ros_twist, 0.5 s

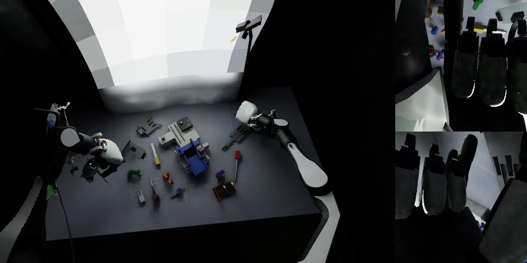R 622 -301 37, -12 14 -98, -78 -62 1, 55, tips 50 116 67, 57 39 75, 21 75 0, 32 74 -16, 44 72 -32. L 375 334 196, -75 18 -64, 43 -60 -67, 34, tips 37 -102 68, 39 -47 75, 15 -76 5, 31 -74 -7, 46 -73 -20. Camera 135 9 953, 45 -5 -89, -11 -99 0

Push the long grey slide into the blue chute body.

right_twist: {linear: {x: 0.006, y: -0.010, z: -0.020}, angular: {x: 0.00, y: 0.00, z: -0.01}}
right_gripper: {position: 0.000}
right_thumb: {thumb_x: 0.001, thumb_y: -0.013, thumb_z: -0.001}
right_index: {index_x: 0.000, index_y: 0.008, index_z: -0.002}
right_middle: {middle_x: 0.000, middle_y: 0.000, middle_z: 0.000}
right_ring: {ring_x: 0.000, ring_y: 0.000, ring_z: 0.000}
right_little: {little_x: 0.000, little_y: 0.000, little_z: 0.000}
left_twist: {linear: {x: 0.000, y: 0.000, z: 0.000}, angular: {x: 0.00, y: 0.00, z: 0.00}}
left_gripper: {position: 0.039}
left_thumb: {thumb_x: 0.000, thumb_y: 0.000, thumb_z: 0.000}
left_index: {index_x: 0.000, index_y: 0.000, index_z: 0.000}
left_middle: {middle_x: 0.000, middle_y: 0.000, middle_z: 0.000}
left_ring: {ring_x: 0.000, ring_y: 0.000, ring_z: 0.000}
left_little: {little_x: 0.000, little_y: 0.000, little_z: 0.000}
